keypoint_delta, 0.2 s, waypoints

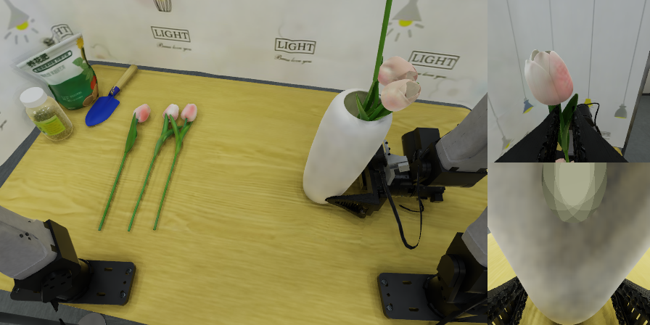R 160 504 287, -99 6 9, 9 1 100, 87. L 91 -22 264, 99 -12 -1, -1 3 -100, 16. Camera 544, -2 84 55, 100 3 0

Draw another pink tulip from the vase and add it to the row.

R500499501501496504499496492 L469502467501542562493548531
